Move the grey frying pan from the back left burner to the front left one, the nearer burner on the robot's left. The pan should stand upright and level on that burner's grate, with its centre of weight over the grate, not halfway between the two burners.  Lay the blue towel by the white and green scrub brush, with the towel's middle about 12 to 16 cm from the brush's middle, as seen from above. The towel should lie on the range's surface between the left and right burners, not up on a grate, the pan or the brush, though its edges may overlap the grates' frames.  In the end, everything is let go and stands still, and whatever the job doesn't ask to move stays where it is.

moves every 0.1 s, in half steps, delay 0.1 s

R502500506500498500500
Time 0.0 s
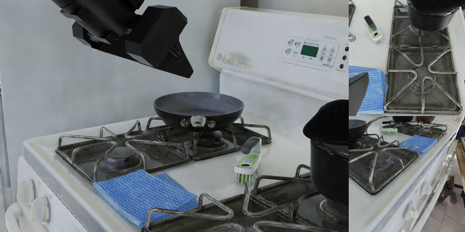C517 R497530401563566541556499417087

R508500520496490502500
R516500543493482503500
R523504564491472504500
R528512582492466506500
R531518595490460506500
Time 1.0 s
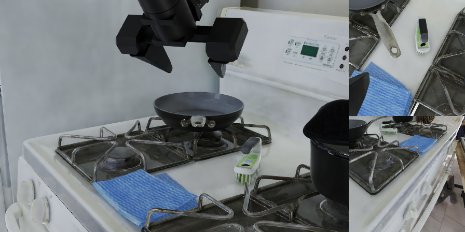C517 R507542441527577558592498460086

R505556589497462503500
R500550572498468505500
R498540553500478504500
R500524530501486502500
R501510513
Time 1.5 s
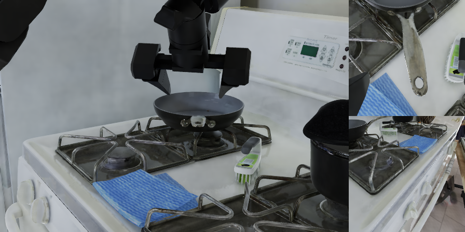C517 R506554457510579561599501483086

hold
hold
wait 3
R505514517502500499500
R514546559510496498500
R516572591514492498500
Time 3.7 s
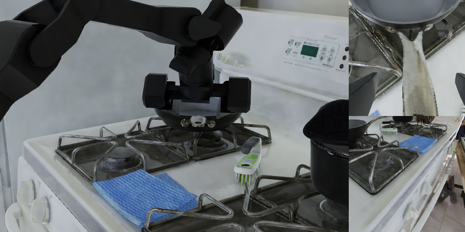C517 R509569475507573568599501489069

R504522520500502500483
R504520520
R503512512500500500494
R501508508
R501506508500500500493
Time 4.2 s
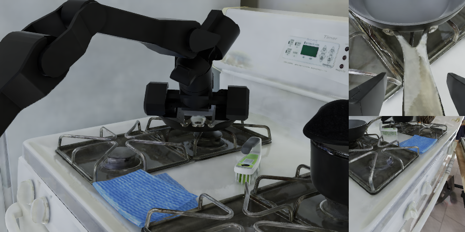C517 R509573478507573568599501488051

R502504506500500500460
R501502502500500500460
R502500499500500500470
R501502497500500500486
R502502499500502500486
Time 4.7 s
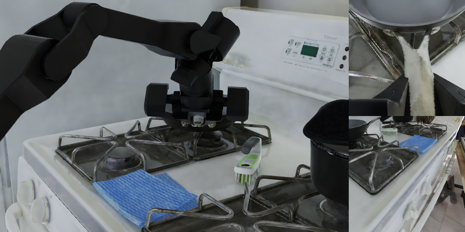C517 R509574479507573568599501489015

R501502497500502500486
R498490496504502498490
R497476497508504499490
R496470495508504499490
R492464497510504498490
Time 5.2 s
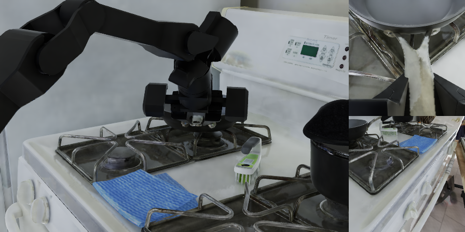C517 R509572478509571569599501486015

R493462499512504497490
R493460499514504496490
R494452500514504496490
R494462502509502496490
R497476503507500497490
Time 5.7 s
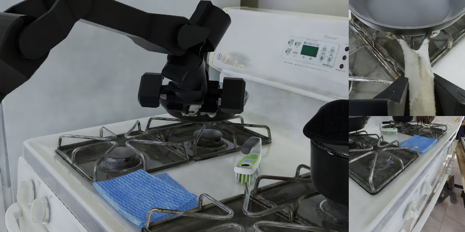C517 R508566477512567573598501482015

R497484503
R499486503
R499484503
R499484503
R499484503
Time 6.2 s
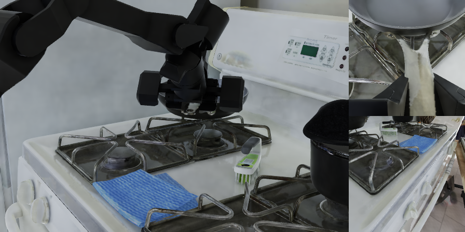C517 R507566477513566574598501482015

R500488504
R499496503
hold
hold
hold
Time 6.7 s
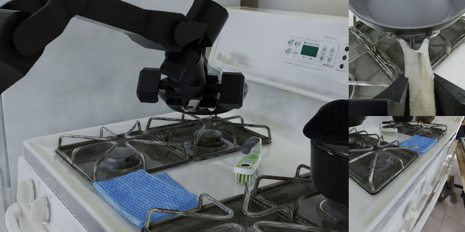C517 R508564477513565575598501482015

R496498500
R479498502498502501490
R458500503496506502490
R435500499496508502490
R419502493496510502490
R408502487496512500490
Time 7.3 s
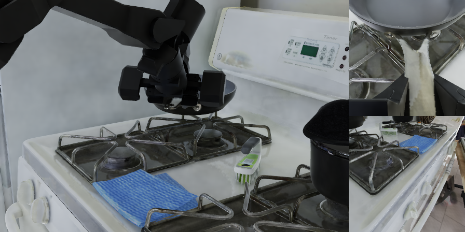C517 R495564477516567572598501478015

R399506477496514500490
R395508468497514499490
R397512456500514500490
R402514448502514499490
R413520441502516499490
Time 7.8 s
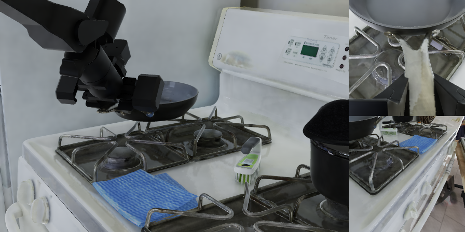C517 R469565468524568569595499468015

R423522439502514499490
R437520442504512498490
R453518450504510498490
R467514462504510498490
R481510475502506499490
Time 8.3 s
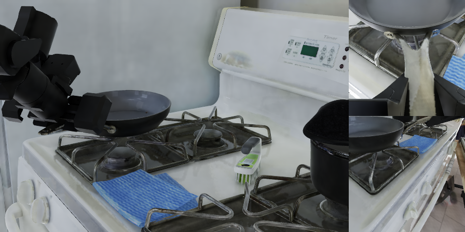C517 R455569456531566568592499460015

R494504490
hold
hold
hold
hold
hold
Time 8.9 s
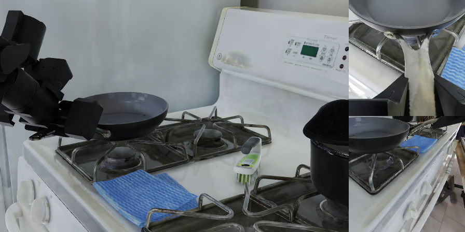C517 R453569453532565568591499458015

hold
R500506500
R502512499497500499490
R500514500
R498512501
R499510498498500501490
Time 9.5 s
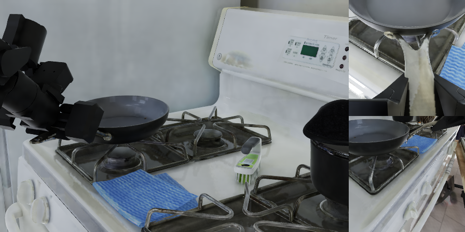C517 R453571453533566568591498458015

R500510500
R500510500499502503490
R500512500
R500510500496500502490
R500510500
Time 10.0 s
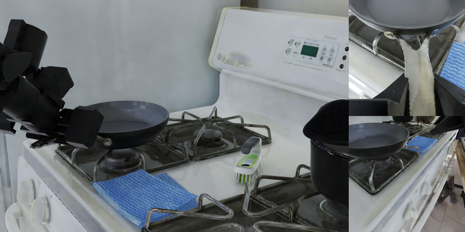C517 R453574453532567567590498457015

R500510500
R500510500
R500510500498500501490
R499510498
R499508498
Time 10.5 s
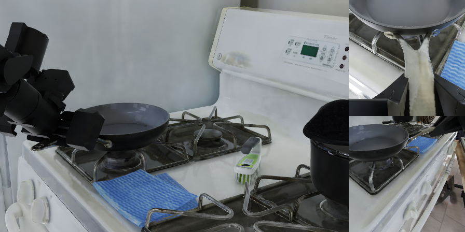C517 R454574454533567567590498457015

R498508496
R499508498
R499508498
R498506496
R499504498
R499504498
R499504498
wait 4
R500502500498500501525
R500502500499500503525
R500500500500500500522
hold
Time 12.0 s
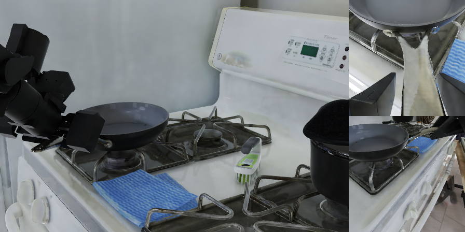C517 R454575454532568566590499457040

hold
hold
hold
hold
R499488498500500500525
R498478496500500500525
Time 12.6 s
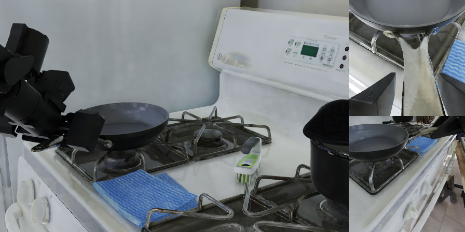C517 R454574454532567566590498457051

R498470494500500500512
R498470494
R498480496
R498482496500500500524
R498474496500500500524
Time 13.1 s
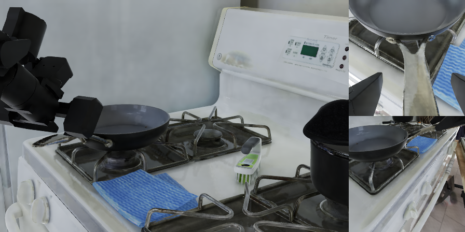C517 R453569452532568566591498458074

R498468494500500500512
R498470494
R497480499
R500492500
hold
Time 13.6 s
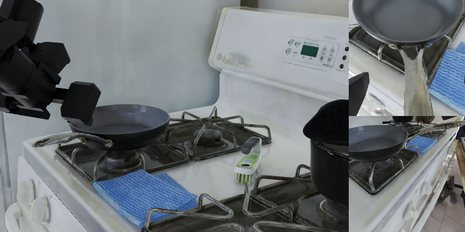C517 R453563452532568566591498458087

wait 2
R503498501
R507500501496496495500
R514498507490492491500
R524498510482488488500
R532498510477484486500
R537500511474480485500
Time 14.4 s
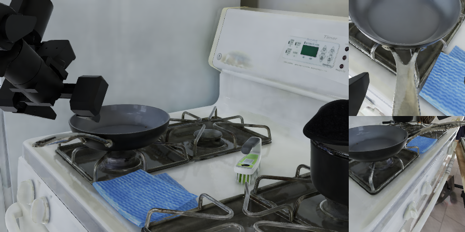C517 R457563453533572561593488465087

R541502511470478485500
R545502509468474485500
R550504505465472484500
R551504503466470486500
R552506500465468489500
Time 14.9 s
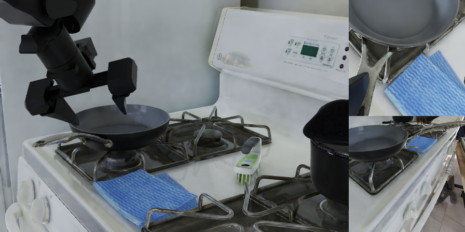C517 R469564455530583546595470493087

R552506495466466491500
R551506492467466494500
R549506488470466495500
R544508486473468498500
R541508483476470499500
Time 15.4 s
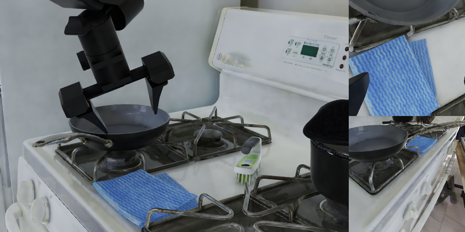C517 R481566452523593530590468529087

R534508483479472502500
R529508486481474501500
R521508489486480502500
R516504491490486502500
R510504494494492502500
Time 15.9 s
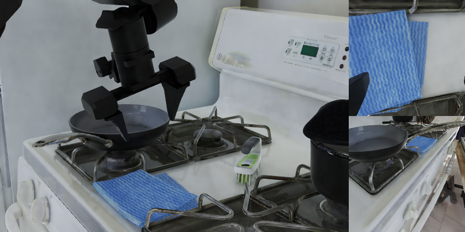C517 R487567449516597520583476550087

R505502496
hold
hold
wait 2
R500530496492498506500
R503596481473498518500
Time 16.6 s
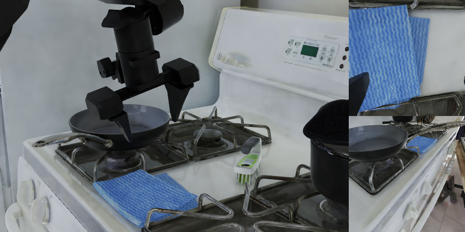C517 R488569448514597518583478552087

R503644466460498528500
R500626463465498525500
R499558481483498511500
R501510497
hold
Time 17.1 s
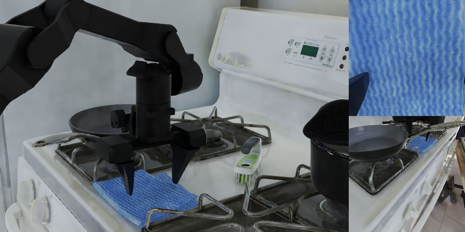C517 R488591442499600497583502556087

hold
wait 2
R498506501
R500512500
R500514500
R500512500
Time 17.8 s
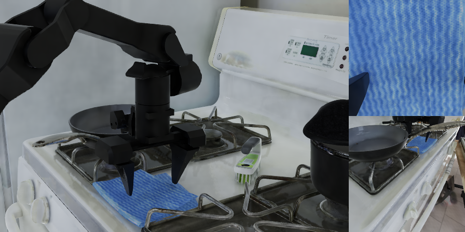C517 R488593442499600497583502556087

R499512498
R500510500
R500510500
R500510500
R500510500
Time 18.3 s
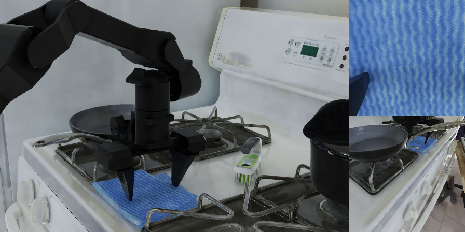C517 R488595442499600497583502556087

R500512500
R500510500
R499512498
R499512498
R499514498
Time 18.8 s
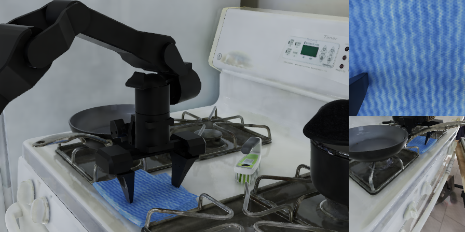C517 R488596442500600498583501556087

R497514499
R499512498
R499510498
R499510498
R497510499
R499510498
R499510498
R499510498
R499510498
R499510498
R499510498
R497510497
R499510498
R499510498
R499510498499500503460
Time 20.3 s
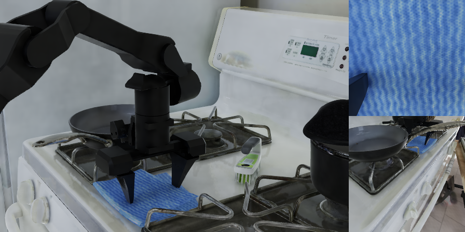C517 R488596443500600498583501556087

R497510499499500503460
R498510496498500501460
R497512497498500501460
R498512496496500502471
R497510497496500502484
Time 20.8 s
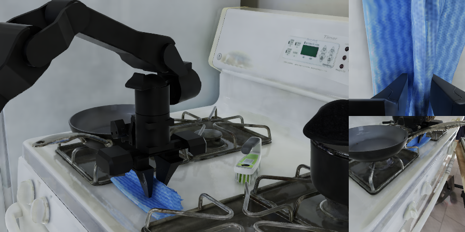C517 R488596443501600499583500556003

R496512495
R496512495
R498512494
R497512497
R497512497
R498510496
R498510496
R497512497
R496510495
R498510494
R498512496
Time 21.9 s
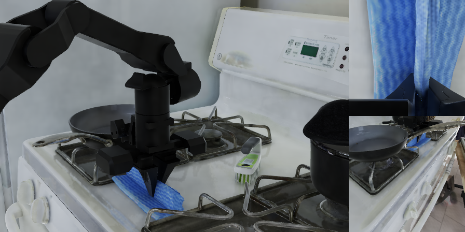C517 R488596443501600499583500556003

R497512497
R498510496
R496510495
R497510497
R497512497
R497510497
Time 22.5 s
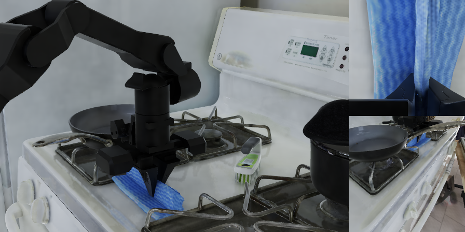C517 R488596443501600499583500556003

R499500498
R502490499
R508486503
R513482505
R517482510504500498498
R521488513506500498498
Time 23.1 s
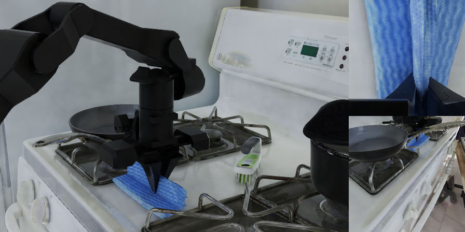C517 R490593444500600498583501555003

R523496514507500495498
R523500514507500495498
R521500515507500495498
R521500515505500496498
R513500510
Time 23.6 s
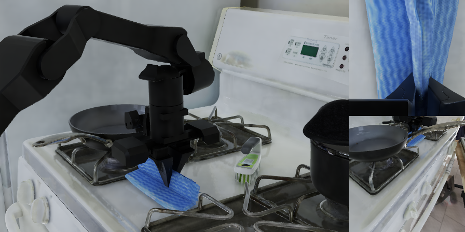C517 R496593447504600503583495555003

R515500509503500497498
R516500508
R516500508503500497498
R515502509505500496498
R514504507
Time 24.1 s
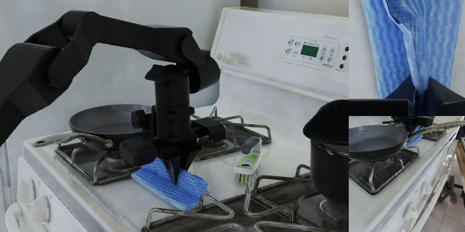C517 R499593450506600506583492555003

R512504508503500497498
R509504507
R509506505
R508508503
R508508503
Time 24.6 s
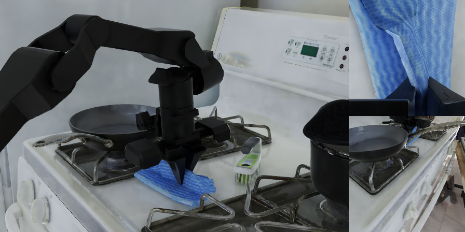C517 R501594451507599507583490555003

R506508504
R507506501
R505508502502500499498
R505508502
R503510501
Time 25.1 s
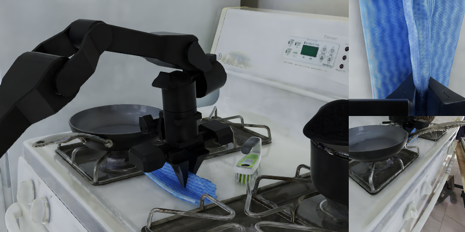C517 R503596452508599508583489555003

R503510501
R503512501
R503514501
R503514501
R502512499
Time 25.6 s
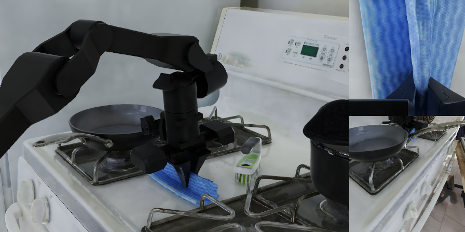C517 R503596453509599509583488555003

R501512497
R499512498
R498512496
R498510496
R498512496
R498512496
R498512496
R498512496
R498512496
R498510496
R498512496
R498512496
R496512495497500503515
R493510494495500504515
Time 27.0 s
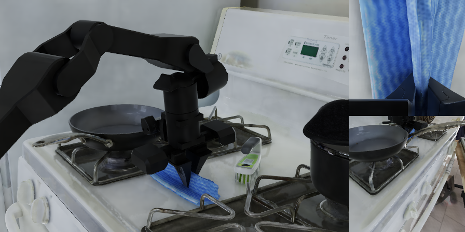C517 R504596453509599510583487555003

R492508492495500504529
R490510491493500505514
R493508494495500504526
R494510496497500503515
R497508497498500501526
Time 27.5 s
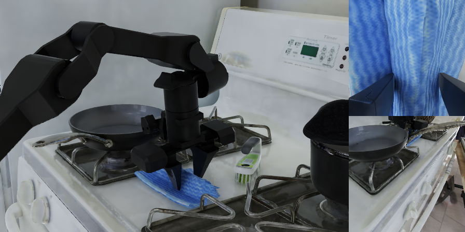C517 R503595452508599508583489555051

R496508495496500502515
R496508495496500502526
R497508497497500503515
R497508497499500503510
R498510496
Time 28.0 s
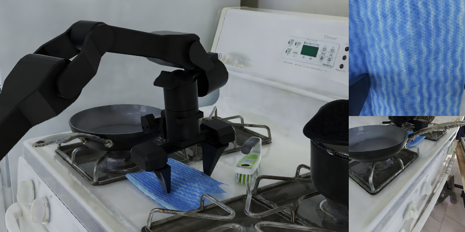C517 R503595452507599507583490555082

R497498497500500500500
R497486497501500497500
R497478499
R498472501503500497500
R501468502505500496500
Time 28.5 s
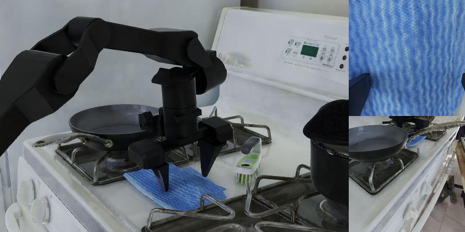C517 R502592451508599508583489555082

R498472501505500496500
R500478500
R496478502504500498500
R494474502506500498500
R494472500
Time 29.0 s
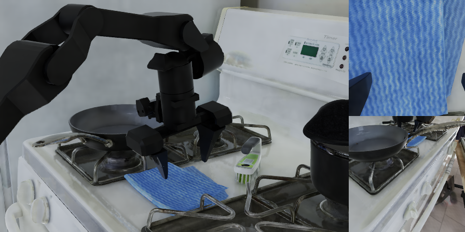C517 R502586452511599512582484555082

R494470502503500497500
R494470502505500496500
R494472502505500496500
R496478502
R496478502503500497505
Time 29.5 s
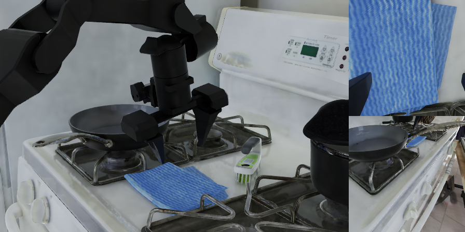C517 R501579452513598515582480554082

R494474502503500497505
R492470501506500498500
R494470502
R494472500503500497500
R494470502505500496500
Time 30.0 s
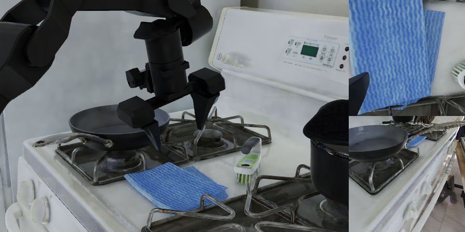C517 R499571453516597519581477553086

R494480502
R498490501
hold
hold
hold
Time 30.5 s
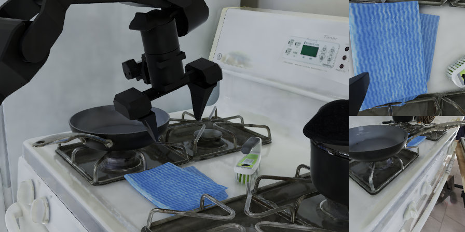C517 R499569453517596520581475553086

hold
hold
hold
hold
hold
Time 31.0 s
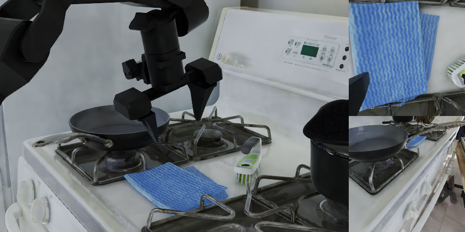C517 R499569453517596520581475553086

hold
hold
hold
hold
hold
